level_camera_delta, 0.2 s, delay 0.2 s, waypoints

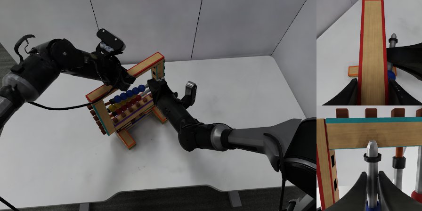R -24 492 396, -49 11 87, 6 99 -9, 10. L -95 435 382, 50 75 43, 65 0 -76, 31. Camera 704, -1 84 54, 100 1 0

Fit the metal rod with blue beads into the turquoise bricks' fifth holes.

R481503491499500500490 L499502499499500501469
